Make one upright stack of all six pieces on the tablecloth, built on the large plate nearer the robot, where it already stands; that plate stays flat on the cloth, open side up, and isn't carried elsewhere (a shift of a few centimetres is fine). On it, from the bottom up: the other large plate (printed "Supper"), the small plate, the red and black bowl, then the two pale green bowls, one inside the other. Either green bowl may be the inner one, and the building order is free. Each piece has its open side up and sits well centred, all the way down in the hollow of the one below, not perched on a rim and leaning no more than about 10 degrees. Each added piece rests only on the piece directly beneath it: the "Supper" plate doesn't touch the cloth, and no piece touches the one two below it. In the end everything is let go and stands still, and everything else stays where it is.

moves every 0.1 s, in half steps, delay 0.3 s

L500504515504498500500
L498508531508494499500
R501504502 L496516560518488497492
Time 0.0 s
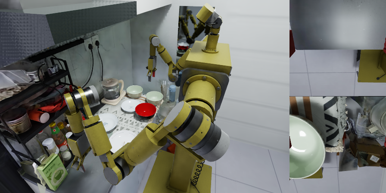C534 R516669558499600499540501592085e561640552 L436669357499600500537501593085e474641332

L496522586527484498492
L498528602531480496488
L498532611533478495495e538528530
L497534614533478495491e544530529
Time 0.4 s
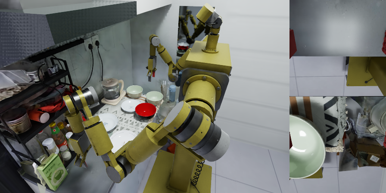C534 R516669558499600499540501592084e561640552 L436673369500599513529488595075e477643335

L497534616535478495494
L497532616535478495490
L498532613533478495495
L501532610533480495490
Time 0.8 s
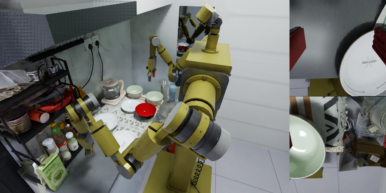C534 R516669558499600499540501592084e561640552 L435679390499594535514465593066e485649341

L501532608533480495495e561530506
L500524584524484497494e543524489
L501518560518490497500
L502512536510494498500
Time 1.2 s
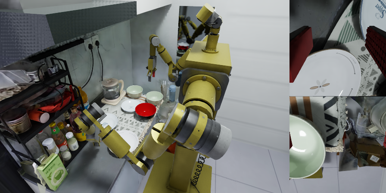C534 R516669558499600499540501592084e561640552 L433686418493579560495439579051e499656347

L501504519504496500500e500506478
L500500511e491504473
hold
hold
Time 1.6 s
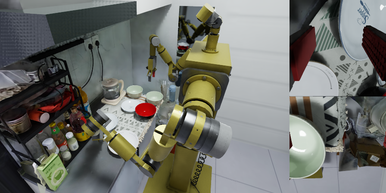C534 R516669558499600499540501592084e561640552 L433689426490574567489433573049e505659346

L499498503
hold
L494512513500502500491
L491524525500502500491
L492530527499502498485
L493532526499502498493e484498481
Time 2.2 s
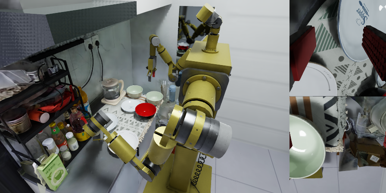C534 R516669558499600499540501592084e561640552 L433691427490574566489433573046e504659343

L495528524500500500490e483500474
L497528519
L497522519500500500494
L499520518
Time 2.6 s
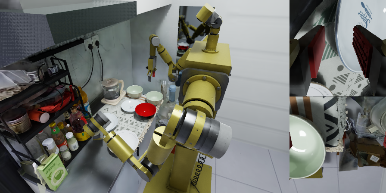C534 R516669558499600499540501592084e561640552 L431697433491574567490433573029e502659343

L500510511500500500476e490498487
L501502502500500500478e489498483
L499502498498500501490
hold
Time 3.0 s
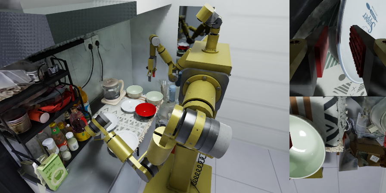C534 R516669558499600499540501592084e561640552 L431701436491574567489433573011e501659342

hold
hold
L509488505
L515474511
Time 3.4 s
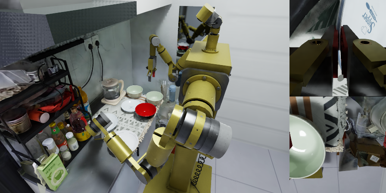C534 R516669558499600499540501592084e561640552 L431701436491574567489433573003e501659341

L523458510
L531448507e496500491
L526454507e491500484
L520466502
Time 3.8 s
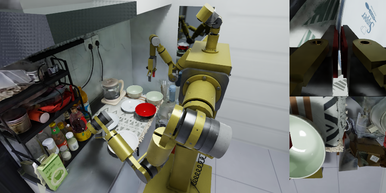C534 R516669558499600499540501592084e561640552 L434697437491575566489434574002e501659341

L509482501
L503496501
hold
hold
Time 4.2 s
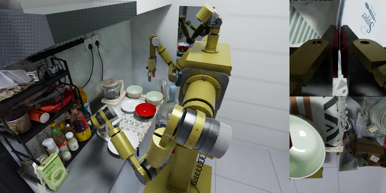C534 R516669558499600499540501592084e561640552 L439689438491575566489434574002e500659340

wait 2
L508494484500508500498
L518490465500516500498
L529484434500526500498
L537478411498534501498
L538480398498538501499
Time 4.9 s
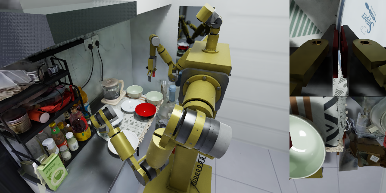C534 R516669558499600499540501592084e561640552 L442688435496575566494434574002e498658336

L543484394498540501499
L542500401498538501499
L538514407498534501498
L528530426498518501499
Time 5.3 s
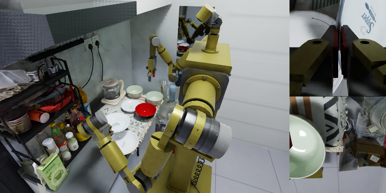C534 R516669558499600499540501592084e561640552 L452684414516575564516434573002e494656323

L519542445
L518540465
L512532476e528512495
L506518489e515508505
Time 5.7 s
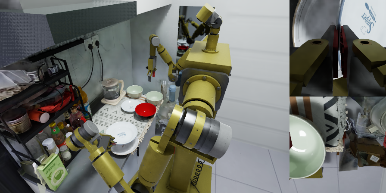C534 R516669558499600499540501592084e561640552 L458689398524575561529434570002e494654312

L502504499
hold
hold
L500510496
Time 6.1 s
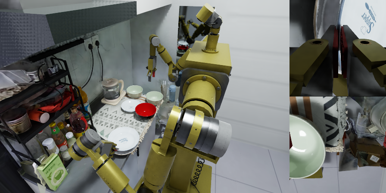C534 R516669558499600499540501592084e561640552 L460693395525576561528435570002e499656310

L499522492
L498522494
L499516498
L501506502501500497514
L503500501501500497507
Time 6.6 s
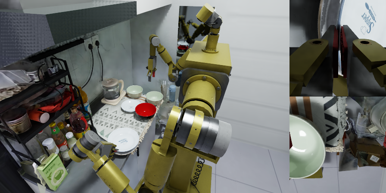C534 R516669558499600499540501592084e561640552 L459696394525575561528434570002e500657310

L501498502500500500510
hold
hold
hold
